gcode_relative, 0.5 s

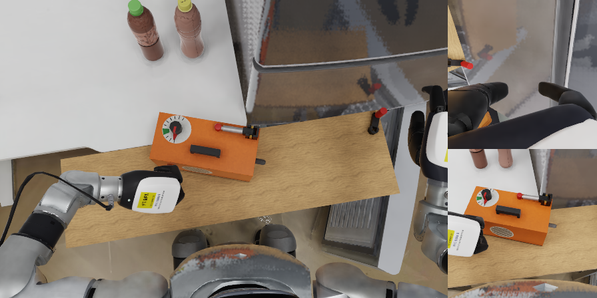R 317 -362 280, 80 -4 -60, 60 0 80, 40, tips -19 95 190, -20 149 198, -18 100 111, -38 101 108, -57 106 101. L 221 151 81, 31 -13 -94, -34 -94 2, 23, tips 10 102 189, 12 141 194, 12 102 112, 31 108 109, 50 113 101. Camera 117 22 891, 21 -1 -98, -5 -100 0

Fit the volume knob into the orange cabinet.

T1 G91 G1 X0.0 Y0.0 Z0.0 A0.0 B0.0 C0.0 S46.7
T2 G91 G1 X12.1 Y-3.5 Z1.1 A-0.1 B-0.2 C-0.1 S0.0
